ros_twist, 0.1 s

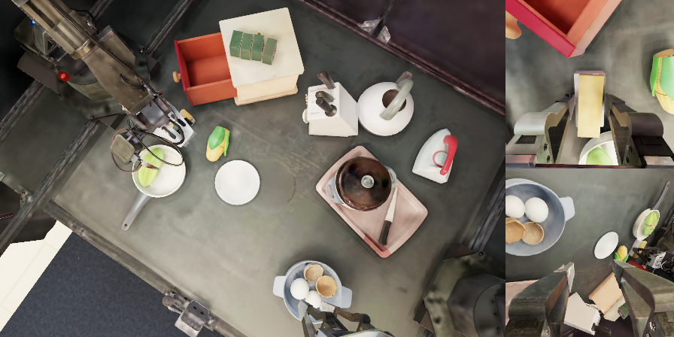R -161 -151 186, 0 57 -82, -27 79 55, 41. L -7 262 21, 8 -1 -100, -12 -99 0, 35. Camera -101 1 726, 14 9 -99, 53 -84 0

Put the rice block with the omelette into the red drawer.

right_twist: {linear: {x: 0.000, y: 0.000, z: 0.000}, angular: {x: 0.00, y: 0.00, z: 0.00}}
right_gripper: {position: 0.042}
left_twist: {linear: {x: -0.002, y: -0.014, z: 0.036}, angular: {x: -0.06, y: -0.01, z: 0.00}}
left_gripper: {position: 0.024}
